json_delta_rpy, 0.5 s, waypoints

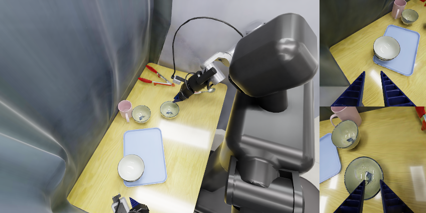R 333 -216 107, 59 28 -76, 11 -96 -27, 31. L 320 361 247, 59 -45 -67, -60 -80 -1, 33. Camera 188 351 997, 20 -47 -86, -92 -38 0

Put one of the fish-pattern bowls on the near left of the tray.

{"right": {"position": {"x": -4.8, "y": -24.0, "z": -3.7}, "rotation": {"roll": -0.1, "pitch": 0.0, "yaw": -1.6}, "grip": 0.31}, "left": {"rotation": {"roll": -0.1, "pitch": 0.0, "yaw": 0.0}, "grip": 0.31}}
